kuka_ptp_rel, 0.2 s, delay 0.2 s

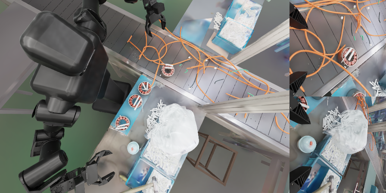R joints 35 -25 -78 -151 -28 70 70, 267 -440 231, 77 31 -56, 38 -92 0, 94. L joints 61 67 81 -135 36 61 -59, 346 428 201, 43 -29 -85, -72 -69 -13, 94. Camera 371 -159 825, -4 18 -98, 98 21 0

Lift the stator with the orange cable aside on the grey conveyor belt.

L: PTP_REL {A1 5.55, A2 11.49, A3 0.85, A4 4.10, A5 -4.01, A6 0.10, A7 -2.48}
